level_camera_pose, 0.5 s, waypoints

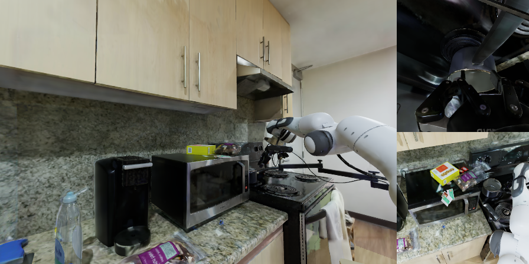R 443 198 1152, -53 83 17, -17 9 -98, 52. Camera 353, 0 -4 100, 100 0 0
R611549538447583517483509402052

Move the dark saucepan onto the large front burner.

R610558538446583515486509401052
